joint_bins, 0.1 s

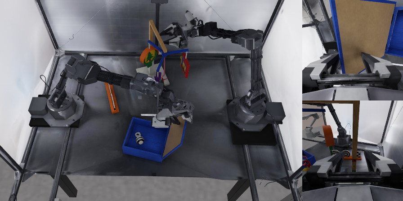R joints -57 24 7 97 78 -125, 297 -32 263, -33 94 1, 94 33 4, 50. L joints -17 27 -28 0 56 91, -170 -120 230, -16 -54 -83, 24 79 -56, 53. Camera -742 4 1206, 57 1 -82, 3 -100 0

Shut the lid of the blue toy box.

128 128 128 128 128 128 226 128 116 147 128 115 128 240
